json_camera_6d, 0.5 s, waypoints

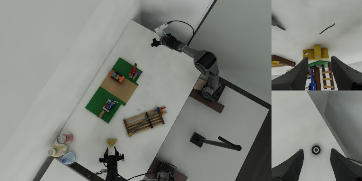R 143 -339 1463, -25 -29 92, 87 -49 8, 44. L -149 361 1351, -13 -53 84, -99 11 -8, 38. Camera 1440, 0 -17 -99
{"right": {"position": [0.143, -0.339, 1.463], "rotation": [-0.431, -0.822, -0.372, 0.868, -0.490, 0.079], "gripper": 0.044}, "left": {"position": [-0.149, 0.361, 1.351], "rotation": [0.048, 0.842, 0.537, -0.991, 0.109, -0.082], "gripper": 0.038}}

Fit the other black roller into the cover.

{"right": {"position": [0.143, -0.340, 1.463], "rotation": [-0.441, -0.816, -0.374, 0.861, -0.503, 0.082], "gripper": 0.044}, "left": {"position": [-0.148, 0.356, 1.350], "rotation": [0.103, 0.807, 0.581, -0.988, 0.153, -0.038], "gripper": 0.038}}
